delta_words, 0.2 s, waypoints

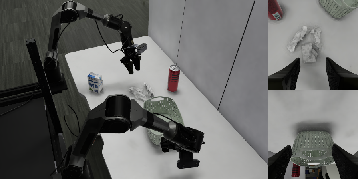R 155 812 593, -9 83 56, -99 1 -17, 79. L -2 781 1018, 22 90 -38, -59 -19 -79, 49. Camera 912, 0 67 75, 100 0 0

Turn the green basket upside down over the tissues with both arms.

R left 1 near 1 tipaway 0 open 1 L right 40 down 10 near 50 tipnear 21 cw 3 tipright 8 close 37
